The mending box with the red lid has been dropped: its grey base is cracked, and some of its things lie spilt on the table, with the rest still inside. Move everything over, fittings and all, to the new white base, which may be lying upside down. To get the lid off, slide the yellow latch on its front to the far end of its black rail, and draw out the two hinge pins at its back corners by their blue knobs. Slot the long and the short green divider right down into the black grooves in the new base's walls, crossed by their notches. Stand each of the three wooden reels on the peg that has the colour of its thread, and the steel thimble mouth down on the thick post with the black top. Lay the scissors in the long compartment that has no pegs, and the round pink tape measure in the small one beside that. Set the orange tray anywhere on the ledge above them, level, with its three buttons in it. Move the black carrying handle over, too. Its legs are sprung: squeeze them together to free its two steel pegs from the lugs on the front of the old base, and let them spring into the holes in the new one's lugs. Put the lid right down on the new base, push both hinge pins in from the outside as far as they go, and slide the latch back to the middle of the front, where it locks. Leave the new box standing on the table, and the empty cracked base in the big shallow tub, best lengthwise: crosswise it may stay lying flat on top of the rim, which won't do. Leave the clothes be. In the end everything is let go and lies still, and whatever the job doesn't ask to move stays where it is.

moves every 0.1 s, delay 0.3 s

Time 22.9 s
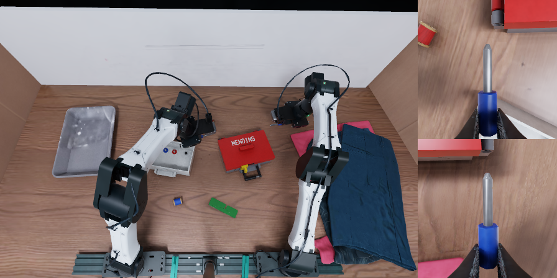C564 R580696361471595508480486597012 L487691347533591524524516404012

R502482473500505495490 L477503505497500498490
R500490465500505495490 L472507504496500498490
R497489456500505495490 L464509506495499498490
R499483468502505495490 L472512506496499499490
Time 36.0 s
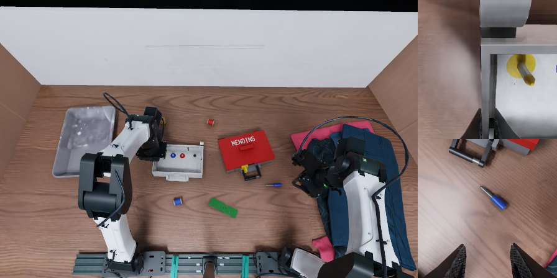C564 R576680300468592522576512564033 L453709325497600493600503496007

L513493494505491497494
L511492496504493497494
L507494497503495498494
L505497498503497498494
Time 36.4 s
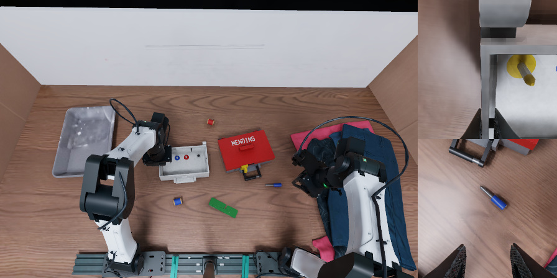C564 R576680300468592522576512564033 L458711322498600494600503507007

L504499498502498498494
L503501498
L503502498
L502501497
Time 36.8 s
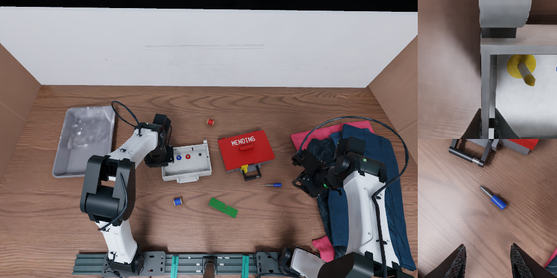C564 R576680300468592522576512564033 L460712322499600495599502511007

L502501496
L502500496
L502500496
L502500496
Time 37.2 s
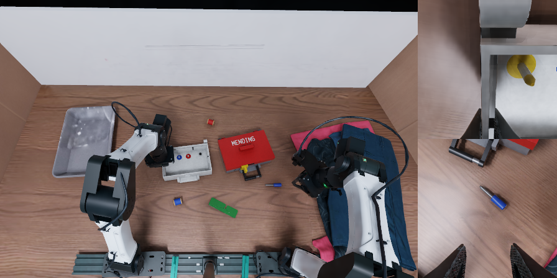C564 R576680300468592522576512564033 L460713323500600496599501512007

L502500496
L501499496
L500499496
L500499497
L500499497
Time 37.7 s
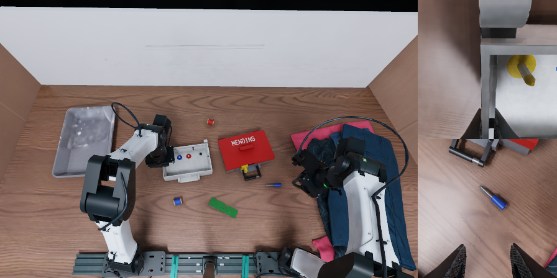C564 R576680300468592522576512564033 L461713322500600496599500512007

L500499498
hold
hold
hold
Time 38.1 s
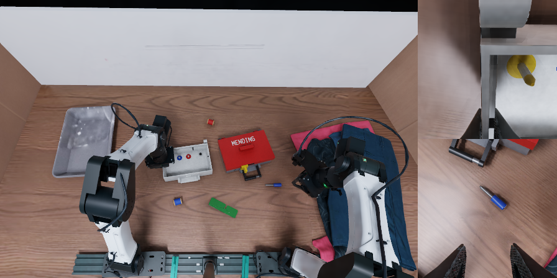C564 R576680300468592522576512564033 L461713322501600496599500513007

L501499500499501500526
L500499501499501500526
L500499502500501500517
L500499503
L500499503
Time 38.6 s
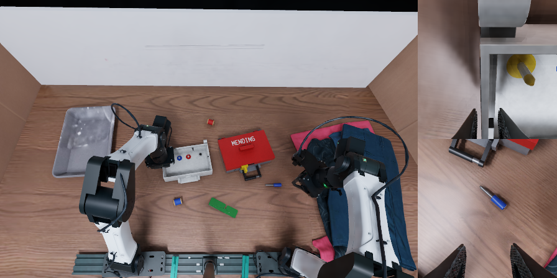C564 R576680300468592522576512564033 L461713321500600496599500513023

L500499503
R487505495500497498520 L500493505502500500500
R474510490500494496520 L501488507504500499500
R465514485500493495510 L501483510506500499500
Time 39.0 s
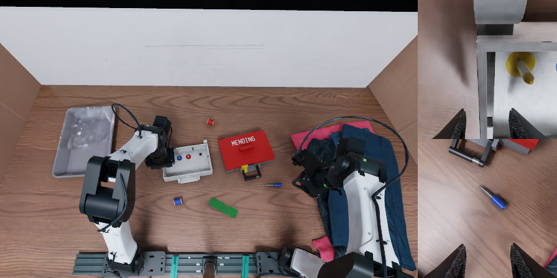C564 R576680300468592522576512564033 L461713321500600496599500512032

R462515483500493494500 L501478510507500499500
R463517483499494494500 L501474510508500499500
R465518483498495494500 L501474510508499499500
R466518483498496494500 L501474509507499499500
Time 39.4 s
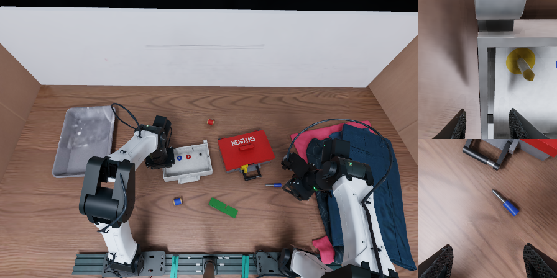C564 R566683297470593520570508571053 L461712321501600496599500512032

R466518483499496493500 L501474509507499499500
R467518483499497493500 L501474510507500499500
R468518483499497493500 L498473505506501499500
R468519483499497493500 L495472499504502500500
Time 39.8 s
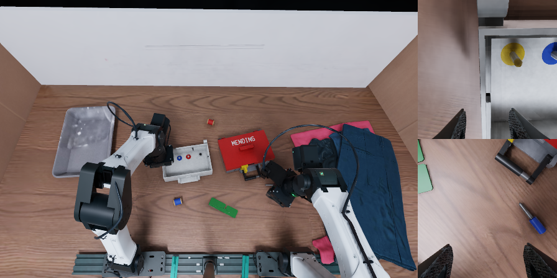C564 R552688293474595516562504578053 L461706321501600500599499512032

R469518484499497493500 L492472497504503500500
R470521484499496492500 L487472495506505500500
R471525484499495491500 L481472493507507501500
R474525484499495490500 L477475488506508502500
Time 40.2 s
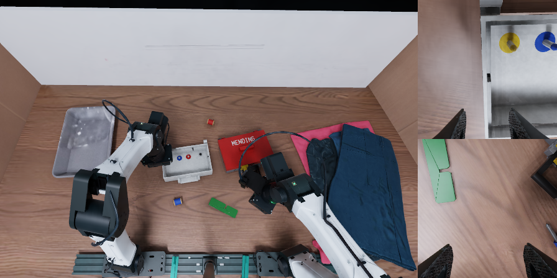C564 R541691289478596514555501583053 L460701320501600500599499510032

R481532487497497490500 L472480479504509503500
R487539491497498490500 L468482475504510503500
R493540492496499491500 L469484476504510503500
R499527492497500493500 L469483477505511503500
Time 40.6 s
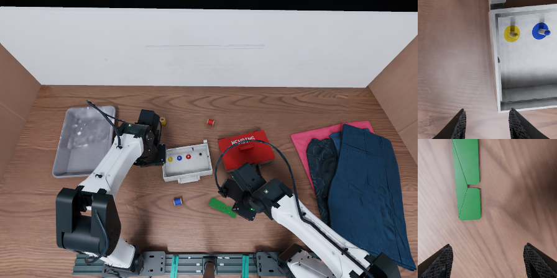C564 R529697284483598511546498589053 L456692317502600507600498503032

R503514494499501496500 L470485476504511503500
R503506496 L471486476503510503500
R503506496 L481491484502508503500
R503506495 L485494486501507502500
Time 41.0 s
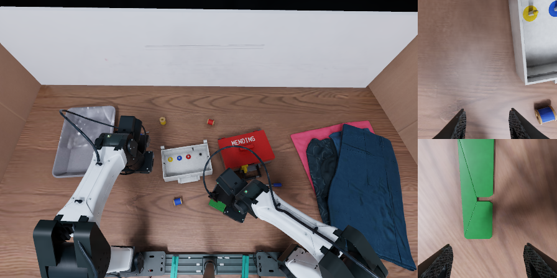C564 R525707283490599506545499589053 L446686310502599512600499494032

R503506495 L485496486500506502500
R503504496 L484495485501505501500
R501501499 L487495488502504501500
L490496489501504501500
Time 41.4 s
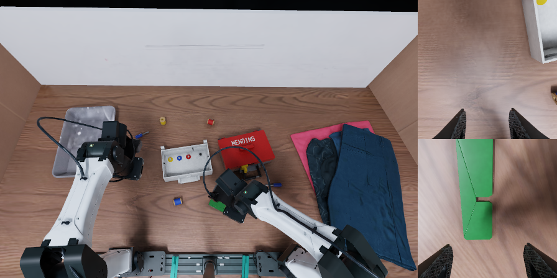C564 R526708282491599507545498589053 L439682304500599514599502486032

L491498490500503501500
L492499491
L492499491500502500500
L492499491
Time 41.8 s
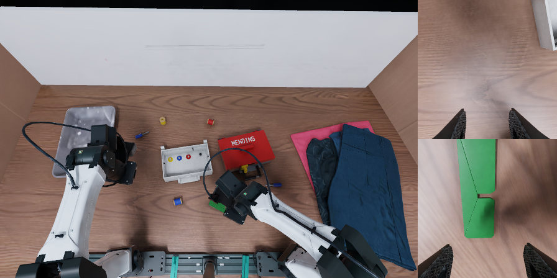C564 R526708282492599507545497589053 L436680302499599516598503482032

L494499492501502500500
L497500494
L499501496
L499502496
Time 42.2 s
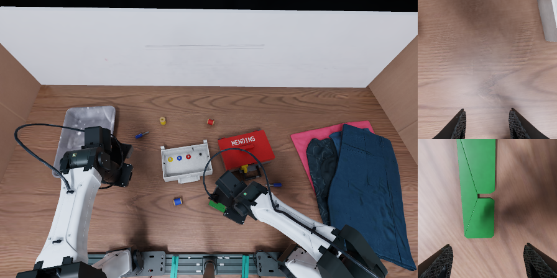C564 R526709282492599507545497589053 L433679300499599517598505480032

L499503496
L500502497
hold
hold
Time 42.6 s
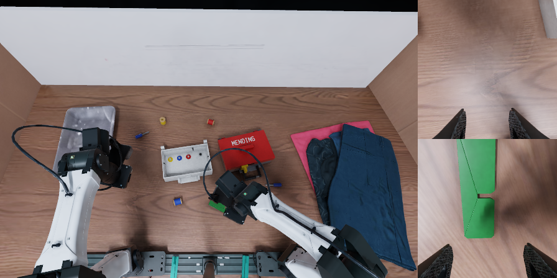C564 R526709282492599507545497589053 L433679299499599517598505478032

hold
hold
hold
R498508497498500498500
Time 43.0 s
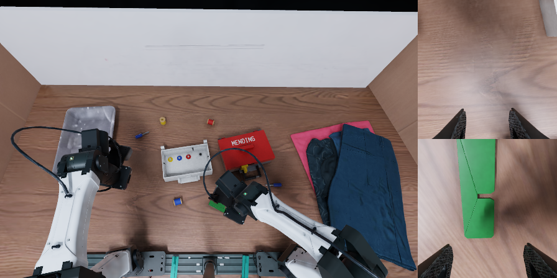C564 R526708282492599507545497589053 L433679299499599517598504479032

R496515495496501497500
R497521495495501495500
R500523495494502494500
R501521496495502495500
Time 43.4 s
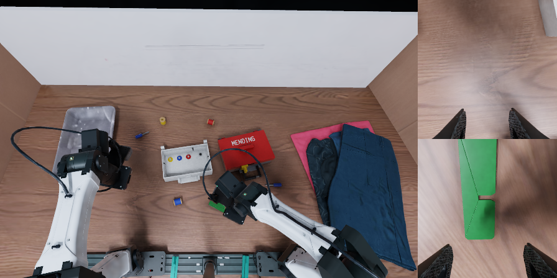C564 R525709282492599507544497590053 L433679299500599517598504479032

R502516497496502496500
R502513497496501496500
R502513498497501497500
R501513499497500497500
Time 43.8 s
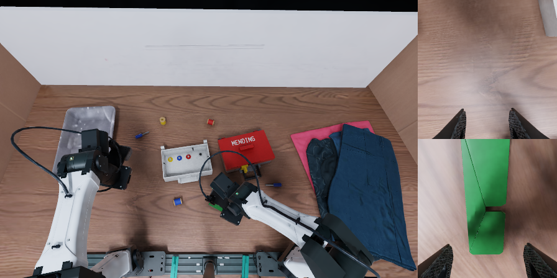C564 R524714281495600503545499589053 L433679299500599517598504479032

R502513498497501497500
R503513498496500496500
R502511498497500497500
R502509498497500497500
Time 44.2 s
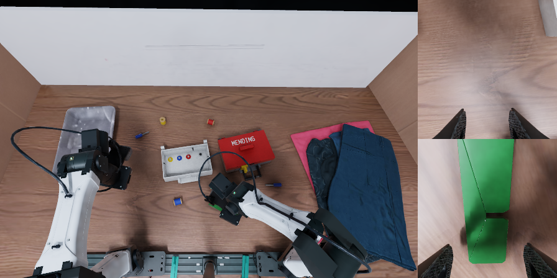C564 R524717281497600502546500589053 L433679299500599517598504479032

R501506499
R501505499
R501505499
R501505499
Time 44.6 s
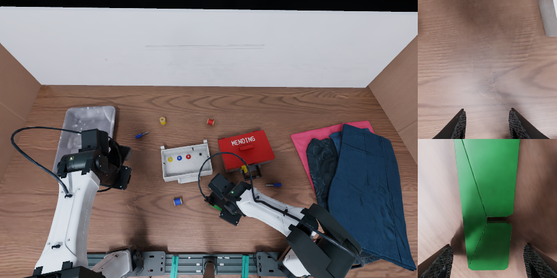C564 R524719281499600500546501589053 L433679299500599517598504479032

R501505499
R501505499
R501505499
R501505499
R502505499
R502505498
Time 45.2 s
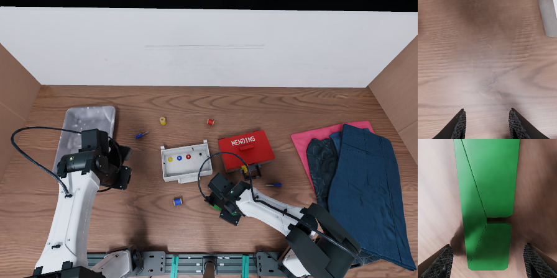C564 R524719281499600500546501589053 L433679299500599517598504479032

R502505498
R502505498
R502505498499500499471
R502505498499500499471
R503505497498500499486
R504504496498500499494
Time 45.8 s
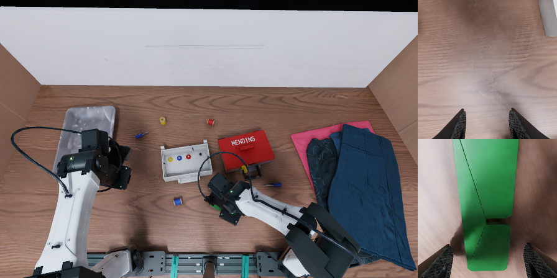C564 R524719281499600500546500589046 L433679299500599517598504479032

R504505496498500499494
R504505496498500499494
R504496496500500500504 L515499499497502496492
R504487497502500502500 L530498498494505492492
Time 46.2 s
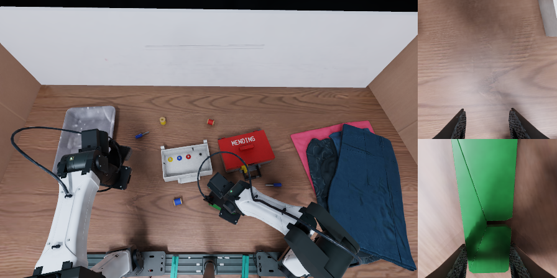C564 R524719282499600500546500589031 L433679299500599517598504479032

R504480497503500503500 L540497501493506490500
R500475501507496505500 L545495507494507488500
R496473505510492507500 L547493509494506487500
R497476505511489507500 L547492508494505487500
R497478507511487506500 L548492508494505487500
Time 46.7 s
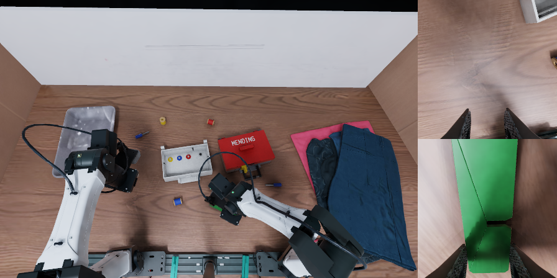C564 R524717281498600501546500589031 L440680295506599508596496473024

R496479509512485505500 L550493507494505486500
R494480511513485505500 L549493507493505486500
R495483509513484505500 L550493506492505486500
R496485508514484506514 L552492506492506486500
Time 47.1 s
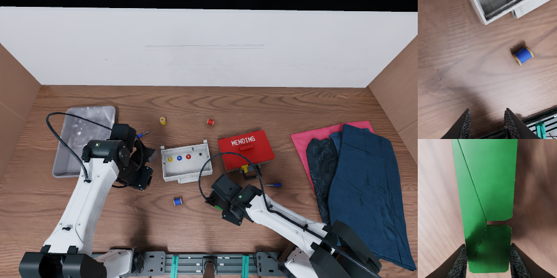C564 R523710282490599510537494593025 L455678295519598497592481465024

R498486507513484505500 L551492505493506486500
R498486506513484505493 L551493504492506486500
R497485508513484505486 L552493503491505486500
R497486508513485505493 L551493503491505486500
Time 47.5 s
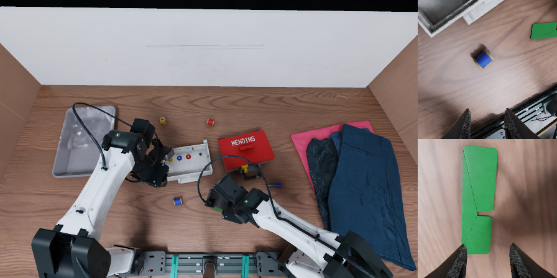C564 R521708285483597519526486595035 L467678295528595487586469460024

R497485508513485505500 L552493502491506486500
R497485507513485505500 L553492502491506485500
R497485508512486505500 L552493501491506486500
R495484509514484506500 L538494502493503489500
